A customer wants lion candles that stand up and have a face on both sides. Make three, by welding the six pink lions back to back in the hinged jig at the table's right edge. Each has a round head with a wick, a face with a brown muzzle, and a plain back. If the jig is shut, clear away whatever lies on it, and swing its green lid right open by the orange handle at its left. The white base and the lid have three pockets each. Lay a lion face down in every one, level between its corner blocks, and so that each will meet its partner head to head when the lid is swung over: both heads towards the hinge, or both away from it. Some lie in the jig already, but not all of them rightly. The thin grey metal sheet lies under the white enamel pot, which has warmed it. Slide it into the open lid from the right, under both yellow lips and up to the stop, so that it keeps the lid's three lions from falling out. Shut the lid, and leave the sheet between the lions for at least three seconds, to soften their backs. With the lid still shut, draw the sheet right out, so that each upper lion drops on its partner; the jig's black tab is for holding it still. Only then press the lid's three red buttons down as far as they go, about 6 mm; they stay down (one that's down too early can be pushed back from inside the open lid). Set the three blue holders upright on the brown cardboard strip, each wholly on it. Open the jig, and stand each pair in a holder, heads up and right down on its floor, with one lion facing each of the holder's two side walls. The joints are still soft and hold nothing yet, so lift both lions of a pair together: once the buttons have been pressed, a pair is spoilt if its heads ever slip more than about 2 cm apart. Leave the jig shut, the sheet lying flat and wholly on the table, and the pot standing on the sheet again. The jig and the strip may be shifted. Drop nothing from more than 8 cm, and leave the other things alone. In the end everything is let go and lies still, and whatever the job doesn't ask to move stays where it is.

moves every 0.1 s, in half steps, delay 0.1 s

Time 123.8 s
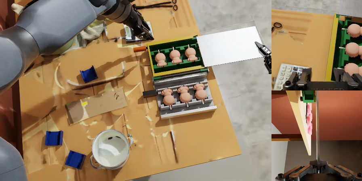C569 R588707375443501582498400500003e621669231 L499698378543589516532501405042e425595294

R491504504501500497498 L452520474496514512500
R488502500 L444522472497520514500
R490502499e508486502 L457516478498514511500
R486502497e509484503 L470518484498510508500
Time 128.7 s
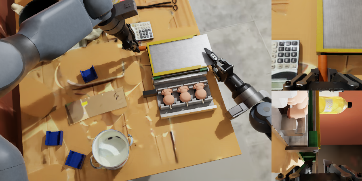C569 R544708368442501582499400500020e619673229 L488712371534594507517501401017e422602295

R507504503
R507504503
R507504503
R507504503
R528502506
R549502509
R569500500
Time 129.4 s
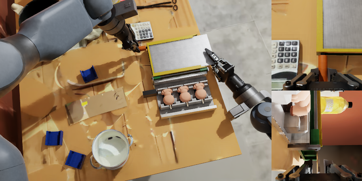C569 R547709368442501581499400501020e620672228 L488712371534594507517501401017e422602295

R574498490
R551504462499500498500
R525506439
R508504428500496500500
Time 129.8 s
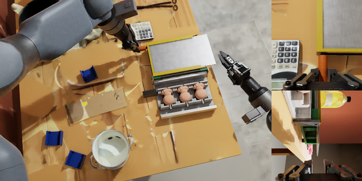C569 R558709361442501582498400500020e624666223 L488712371534594507517501401017e422602295

R505502427 L498494501
R511504429 L498488501
R507504426500496500500 L497484502
R504502455 L498484504
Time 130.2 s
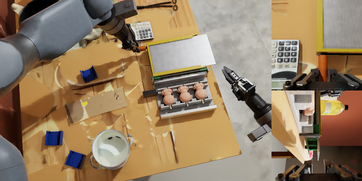C569 R560709347440500580499400499020e629659216 L488712371534594506517501401017e422601295

R505506456e509480473 L499478503
R506502439e513470468 L498470501
R510506427497498499500 L498464501
R507502434 L499452496
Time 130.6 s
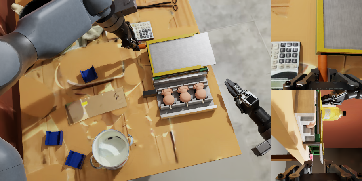C569 R561710337440501580499400500020e631654211 L488708371534594506517500401017e422599294

R508502440500496500500 L501440490
R502506463 L505430482
R502506489 L505428475
L508430464
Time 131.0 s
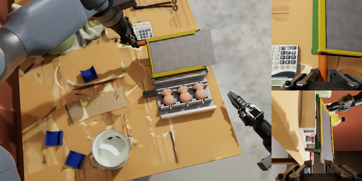C569 R562711328438501579499400500020e633648208 L488696367533594506517500402017e420591290

L509434458e493432464
L508456471e507446474
L507462467
L509458456
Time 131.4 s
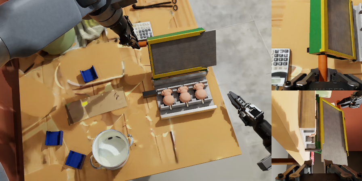C569 R562711328438501579499400500020e633648208 L489687359534594506518500402017e418581285

L509464458
L511472455e504450466
L512472442e507440460
L509476451
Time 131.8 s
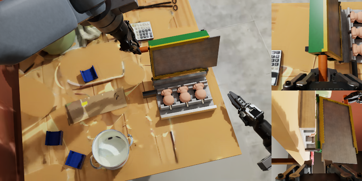C569 R562711328438501579499400500020e633648208 L491681349534594507518500402017e416573279

L511486447
L513488439
L512492445e513458465
L512500445e523456466
